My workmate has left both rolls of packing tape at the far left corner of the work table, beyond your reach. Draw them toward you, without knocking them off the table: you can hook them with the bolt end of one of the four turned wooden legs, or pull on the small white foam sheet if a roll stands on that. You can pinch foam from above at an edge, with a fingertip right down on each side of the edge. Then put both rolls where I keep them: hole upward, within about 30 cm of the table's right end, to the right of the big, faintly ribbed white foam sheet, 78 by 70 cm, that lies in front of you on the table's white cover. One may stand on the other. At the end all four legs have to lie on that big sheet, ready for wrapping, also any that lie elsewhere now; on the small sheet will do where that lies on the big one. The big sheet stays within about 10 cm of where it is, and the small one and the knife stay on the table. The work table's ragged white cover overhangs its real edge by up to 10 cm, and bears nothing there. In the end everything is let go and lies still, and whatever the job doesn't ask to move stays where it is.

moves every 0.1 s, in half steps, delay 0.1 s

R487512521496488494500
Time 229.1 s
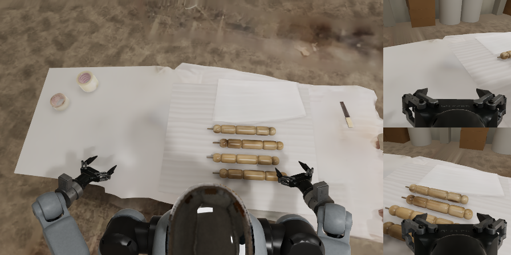C566 R581765325478558578596501526102e577725180 L389765330536556575590498457102e407736199

R474524541492476490500
R457538572487458483492
R446550591485448477492e700500657
R443552601483442475489e704476700
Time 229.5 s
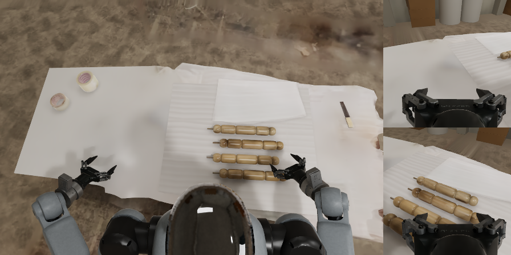C566 R572772337466567566586494550097e600727200 L389765330536556575590498457102e407736199

R443558599481440475493
R449556603481442473491
R453558604481444473494
R451558608483442473491e506500740
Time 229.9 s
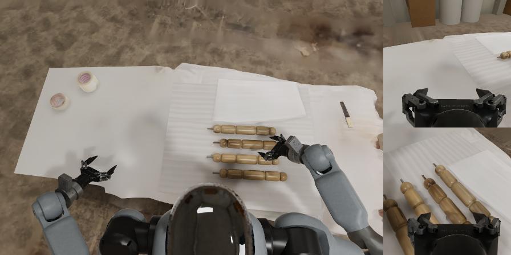C566 R561782353457579543562491578088e624723237 L389765330536556575590498457102e407736199

R448560619481438471494e464510748
R444558623480436469492e430506750
R442554625481436471494e404492743
R459536598487456479494
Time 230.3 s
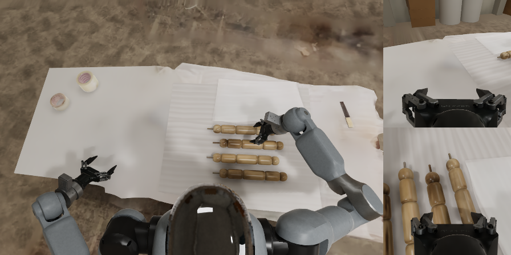C566 R550793372459590515523494597079e619725277 L389765330536556575590498457102e407736199

R479528567491474484500
R495518528494488492500
R496506510e491488520
R506502502e504490504
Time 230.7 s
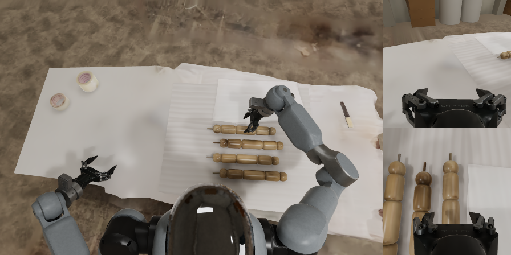C566 R544798383466594503505499600075e607723300 L389765330536556575590498457102e407736199

R506502502
R504500502
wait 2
R502528500
R502558498
